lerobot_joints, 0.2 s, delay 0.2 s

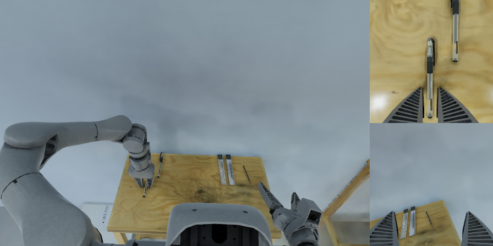R joints -122 14 14 -167 21 -29 9, 350 -283 206, 93 -3 -37, -13 -96 -25, 119. L joints -44 53 120 -100 -150 38 53, 459 223 21, 5 0 -100, -4 -100 0, 24. Camera -91 42 946, 72 2 -69, 4 -100 2
{"right_j1.pos": -121.9, "right_j2.pos": 14.0, "right_j3.pos": 14.4, "right_j4.pos": -166.6, "right_j5.pos": 20.6, "right_j6.pos": -28.7, "right_j7.pos": 8.9, "right_grip.pos": 99, "left_j1.pos": -43.9, "left_j2.pos": 53.3, "left_j3.pos": 119.6, "left_j4.pos": -100.3, "left_j5.pos": -149.8, "left_j6.pos": 37.9, "left_j7.pos": 52.7, "left_grip.pos": 20}

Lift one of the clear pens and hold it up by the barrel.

{"right_j1.pos": -121.9, "right_j2.pos": 14.0, "right_j3.pos": 14.4, "right_j4.pos": -166.6, "right_j5.pos": 20.6, "right_j6.pos": -28.7, "right_j7.pos": 8.9, "right_grip.pos": 99, "left_j1.pos": -43.9, "left_j2.pos": 52.9, "left_j3.pos": 120.5, "left_j4.pos": -100.0, "left_j5.pos": -149.6, "left_j6.pos": 37.6, "left_j7.pos": 52.1, "left_grip.pos": 20}
